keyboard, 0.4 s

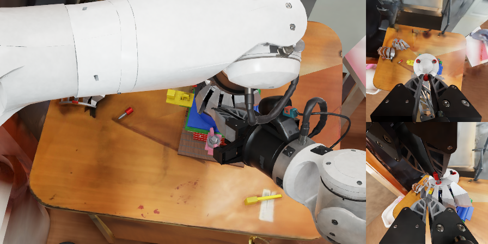R 55 724 315, -58 47 66, 81 34 48, 1. L 68 679 354, -2 95 30, 100 1 3, 11. Camera 924, 0 92 39, 100 0 0

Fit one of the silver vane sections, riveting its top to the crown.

R> x1 L> f4 x11
